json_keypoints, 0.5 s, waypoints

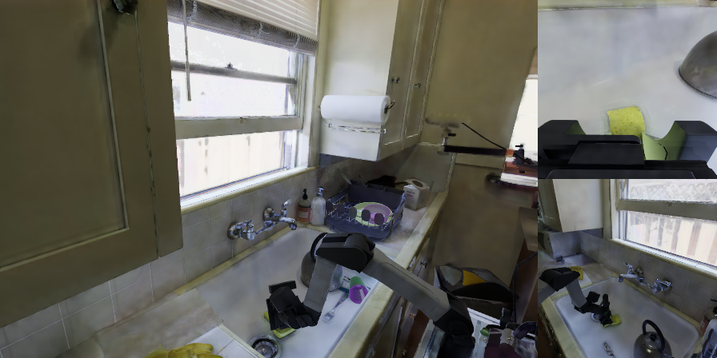R 506 39 -162, 73 -46 -52, -52 -85 2, 53. Camera 34 699 612, 61 -75 -28, -77 -64 3
{"arm": {"points": [418.7, 93.9, -100.3, 524.8, 70.2, -162.8, 486.7, 8.0, -161.3]}}

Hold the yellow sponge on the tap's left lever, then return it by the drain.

{"arm": {"points": [419.8, 92.7, -100.9, 523.9, 64.8, -162.6, 490.1, 10.3, -161.6]}}
